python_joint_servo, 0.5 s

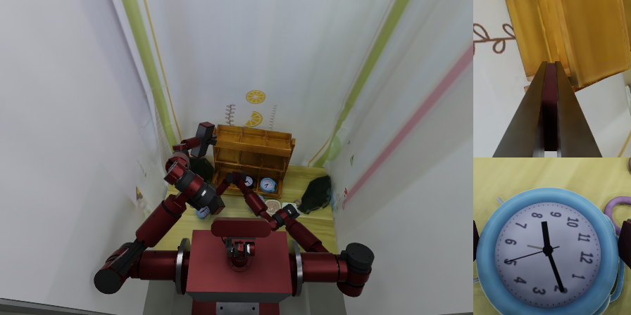R joints 151 -119 -112 -22 44 84 -86, 387 194 42, -28 54 -79, 89 46 0, 92. L joints 137 -130 98 95 42 -33 28, 626 127 411, 69 -40 -60, -52 31 -80, 0. Camera -183 18 1401, 57 -1 -82, 1 -100 2
right.servo_j([2.640, -2.071, -1.947, -0.387, 0.765, 1.461, -1.507])
right.gripper.move(0.092)
left.servo_j([2.390, -2.277, 1.702, 1.658, 0.732, -0.568, 0.487])
left.gripper.move(0.000)

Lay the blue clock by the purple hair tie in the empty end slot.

right.servo_j([2.639, -2.071, -1.947, -0.378, 0.766, 1.455, -1.512])
right.gripper.move(0.045)
